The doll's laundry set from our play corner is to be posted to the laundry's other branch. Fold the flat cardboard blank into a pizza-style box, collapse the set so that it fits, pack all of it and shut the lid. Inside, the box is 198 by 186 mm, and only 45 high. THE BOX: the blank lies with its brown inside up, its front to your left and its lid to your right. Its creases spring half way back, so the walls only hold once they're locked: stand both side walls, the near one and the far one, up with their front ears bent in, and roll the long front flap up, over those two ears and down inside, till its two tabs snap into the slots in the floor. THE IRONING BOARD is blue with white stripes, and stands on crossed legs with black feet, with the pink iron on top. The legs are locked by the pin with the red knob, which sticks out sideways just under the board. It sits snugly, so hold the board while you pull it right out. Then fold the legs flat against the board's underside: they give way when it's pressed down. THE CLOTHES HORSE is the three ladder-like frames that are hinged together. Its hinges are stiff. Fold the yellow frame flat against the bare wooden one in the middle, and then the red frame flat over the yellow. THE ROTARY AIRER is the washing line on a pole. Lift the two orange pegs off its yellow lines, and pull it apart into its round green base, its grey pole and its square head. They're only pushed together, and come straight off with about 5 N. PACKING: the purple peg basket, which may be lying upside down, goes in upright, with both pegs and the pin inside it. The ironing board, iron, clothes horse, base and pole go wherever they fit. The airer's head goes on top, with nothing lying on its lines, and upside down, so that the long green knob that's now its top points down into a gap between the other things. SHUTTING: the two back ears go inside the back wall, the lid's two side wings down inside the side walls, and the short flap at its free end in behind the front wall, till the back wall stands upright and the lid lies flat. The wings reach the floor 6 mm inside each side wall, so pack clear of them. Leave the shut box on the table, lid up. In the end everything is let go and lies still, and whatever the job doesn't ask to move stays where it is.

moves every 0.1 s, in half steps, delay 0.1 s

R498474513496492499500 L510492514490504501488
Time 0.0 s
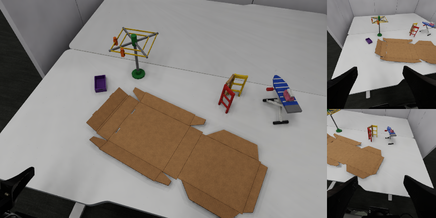C554 R561617266514559579599494487100 L422607303532553579592504460100

R496448528491484497500 L521482529480506502488
R494430537488478495500 L528472539475510501494
R494426550490476495492 L538468549477510501486
R492428559491476497492 L545472553477510501487
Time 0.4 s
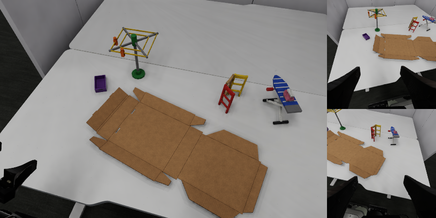C554 R561611269510564576599493493100 L424607306533561572590502457088

R494432562493476496500 L546476555477508501494
R492438571493476496500 L556484556478510502486
R494444577493476496500 L564492560478510504487
R492450579493476496500 L566498562478508504494
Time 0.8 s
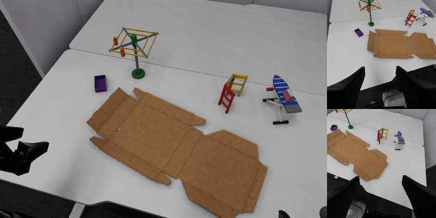C554 R560599279501569572599491508093 L433604315536574557587496450066

R491458582493478496493 L564506562481504508488
R488462587494478495493 L569512557481508508488
R488466587494478495500 L574518551481508506495
R489474589494478495500 L573524547481508508489
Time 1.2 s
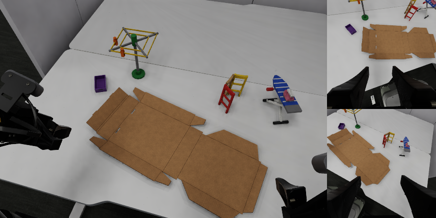C554 R558592292493574567597490521086 L443607324533583545585495448051

R488482591494478495500 L573532543483506507489
R484486593495478497500 L574536538485506506495
R482492593495480497494 L575540534486506508491
R477498592496480499494 L574544530488506508491
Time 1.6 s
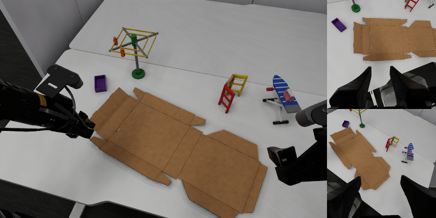C554 R557590304488577563594489531086 L452613329529589534583493445041

R477502592496480499500 L571546529488506510495
R475512591496480499500 L568550524490506509491
R472512590498480499500 L568554519490506509491
R472516588498482499500 L567556515490506509500
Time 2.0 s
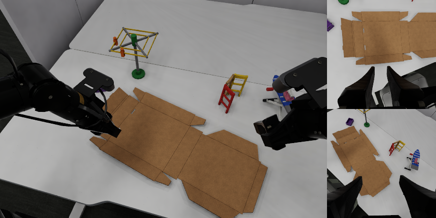C554 R553592321482581556590491543081 L464623334523594524581495442026

R471522586498482499494 L564560512490506509491
R468528583498482499494 L563562508490506509492
R468530581498482499500 L560564505492506509500
R465534579498482499500 L559566501492506509493
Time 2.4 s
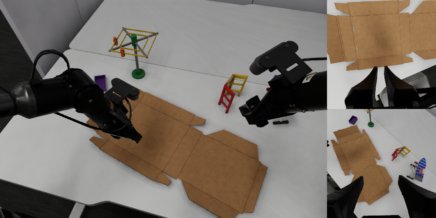C554 R549596332478583551585491551076 L473633335518597517580496440016

R467536577498484499500 L556568500493506511493
R466538575498484499500 L553568497493506511500
R463544572498484499495 L550570493495506510493
R462548570498484499495 L549572490495506510493
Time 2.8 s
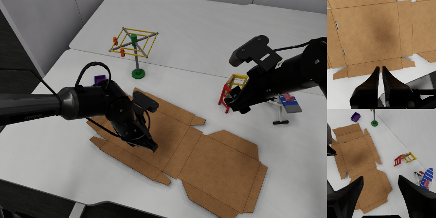C554 R544603344474585546580492559076 L481645334511599510578498437008

R461550566498484501500 L547572488494506508500
R460552562498484501500 L533546492497504505500
R459556558498484501500 L520522498
R458556556498484501500 L513504502
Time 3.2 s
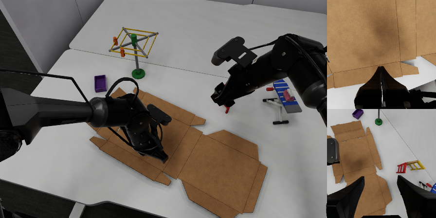C554 R537614356471587539574494567071 L487657332505600506576500435000

R459560552498484501495 L512498505
R459560550500486500495 L511498503
R458562548500486500500 L509500503
R457564546500486500500 L507500502
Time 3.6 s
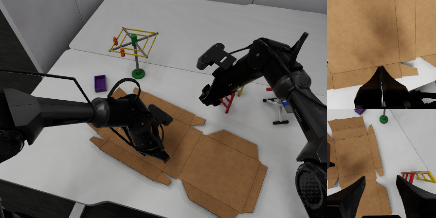C554 R531625363469589534568496573067 L487657332505600506576500435000

R458566542498486501500 L504500501
R457566538498486501500
R458568533498486501495
R459570529498486501495
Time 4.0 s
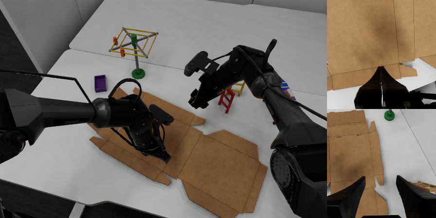C554 R524637369467590529562498578066 L488657332505600507576500434000

R462566526498486501500
R470546519501490502500
R475538516501492502500
R477532515502494501500
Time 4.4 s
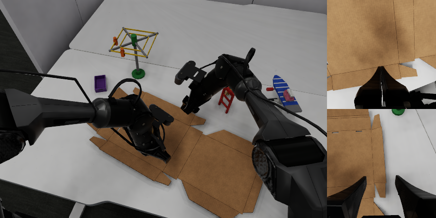C554 R519648372465591524557500582063 L488657332506600507576500434000

R479530515502494501500
R481526512502494501500
R483522511
R484516511502496501500
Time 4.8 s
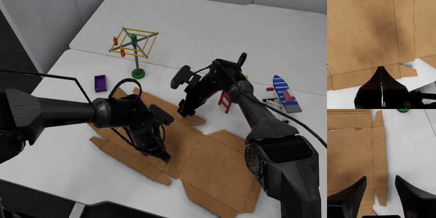C554 R517653373465591523554500584063 L488657332506600507576500434000

R486512510
R488512510501496502500
R488512508
R489514505
